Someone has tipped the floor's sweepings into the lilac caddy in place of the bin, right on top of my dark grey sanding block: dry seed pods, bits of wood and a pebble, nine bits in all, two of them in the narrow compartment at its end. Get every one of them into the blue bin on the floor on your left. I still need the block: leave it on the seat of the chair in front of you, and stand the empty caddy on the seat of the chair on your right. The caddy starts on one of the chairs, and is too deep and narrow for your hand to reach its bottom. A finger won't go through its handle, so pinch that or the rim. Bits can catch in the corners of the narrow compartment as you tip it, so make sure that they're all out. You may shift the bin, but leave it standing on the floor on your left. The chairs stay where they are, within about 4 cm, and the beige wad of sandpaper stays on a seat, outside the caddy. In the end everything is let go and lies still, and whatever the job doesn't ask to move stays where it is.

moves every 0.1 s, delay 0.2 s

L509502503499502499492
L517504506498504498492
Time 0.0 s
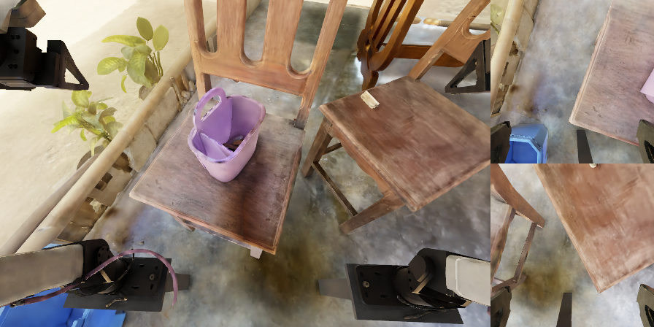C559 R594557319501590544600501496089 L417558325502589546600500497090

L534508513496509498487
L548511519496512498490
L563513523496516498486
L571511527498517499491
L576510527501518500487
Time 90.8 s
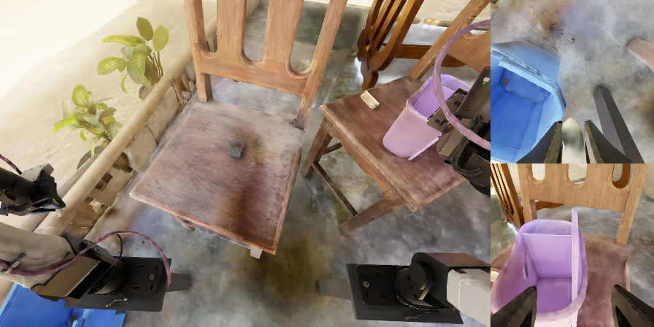C559 R613574324572528563566499425052 L363638289501600500584500554015

L454548424501460504500
L464542431501465505500
L468537438500470505500
L476526454500478505500
L482519465500484504500
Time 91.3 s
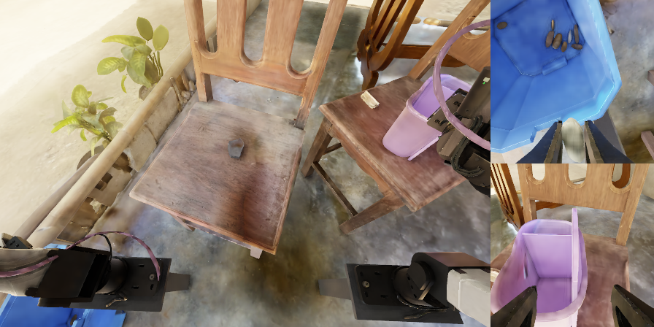C559 R613574324572528563566499425052 L352658255505600500542498591015

L487509483500492504531
L490503494500497504531
L491500501500500503517
L492499502
L493499502
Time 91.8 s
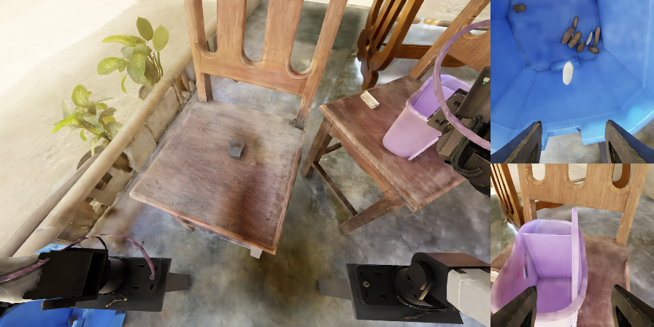C559 R613574324572528563566499425052 L349663246503600501529499596044

L494500502
L488489501499500511520
L481478501498500519520
L491469501498500520518
L496462501498500519508
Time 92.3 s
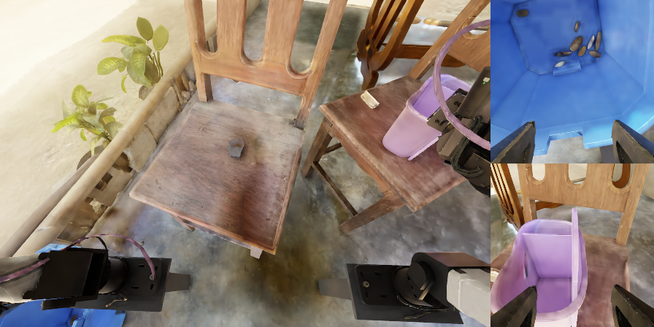C559 R613574324572528563566499425052 L348663246498600500529501596064

L494471500499500514500
L494483500499500509500
L494493500500500505500
L497495500500500503500
L499495500
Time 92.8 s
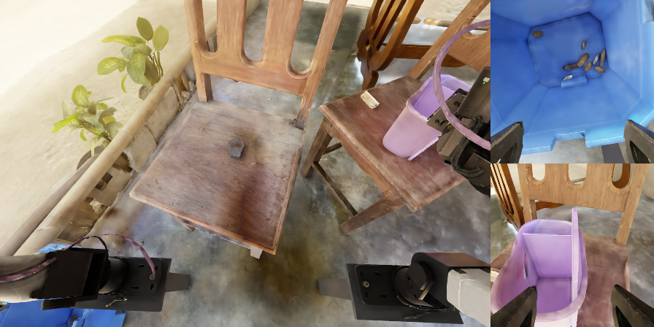C559 R613574324572528563566499425052 L348654246484599499529506596071

L499495501
L499495500
L497495500
L497497500
L498499500
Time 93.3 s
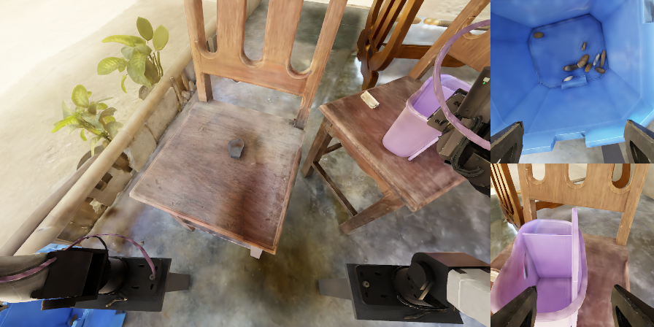C559 R613574324572528563566499425052 L348653246483599499528506596071

L500500501
hold
hold
hold
hold
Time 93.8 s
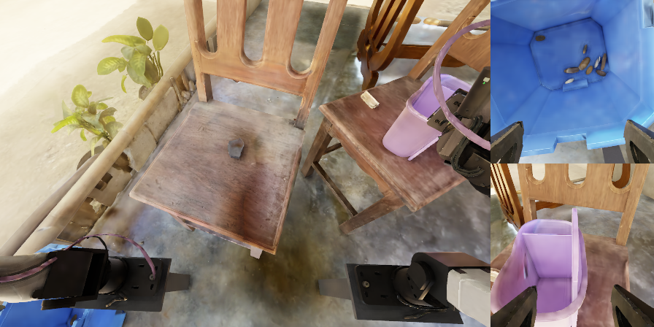C559 R613574324572528563566499425052 L347653246482598499528507596071

hold
hold
hold
hold
hold
